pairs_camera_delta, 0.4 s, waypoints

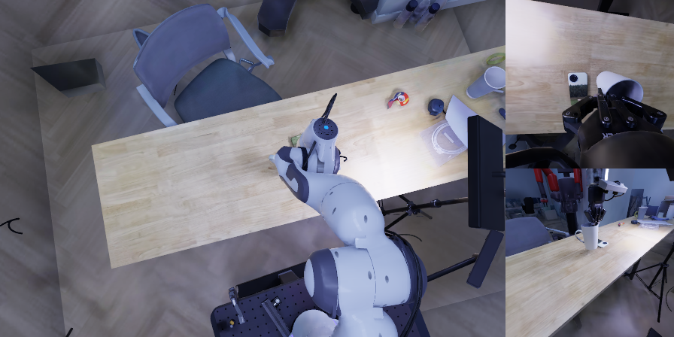R 171 -32 1226, -8 23 97, -94 29 -15, 8. Camera 1331, 0 -19 -98

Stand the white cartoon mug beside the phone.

position x=+8 y=+4 z=+20 rotation rx=+0.3 ry=+0.3 rz=+0.0 grip=-8
